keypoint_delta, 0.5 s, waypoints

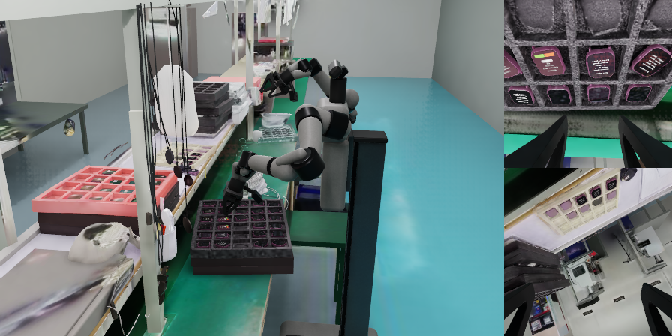R 63 406 2052, -78 62 10, -41 -39 -82, 89. L -95 768 1645, -36 93 -2, 2 -1 -100, 43. Camera 968, 0 34 94, 100 0 0

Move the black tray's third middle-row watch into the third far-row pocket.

L499499500499499504498499495
